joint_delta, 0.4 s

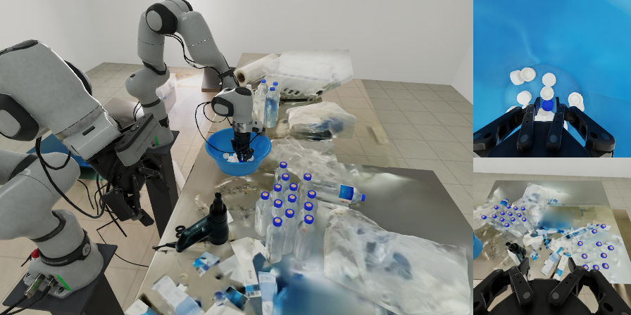R joints -6 -63 -6 -159 -1 124 -10, 349 -449 397, 48 -1 -88, -1 -100 1, 90. L joints -17 17 -2 -141 1 157 -64, 457 235 20, 0 1 -100, 71 -70 0, 40. Camera 552 -826 816, -9 80 -59, 99 11 0

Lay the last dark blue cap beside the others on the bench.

L499499499497491501504501
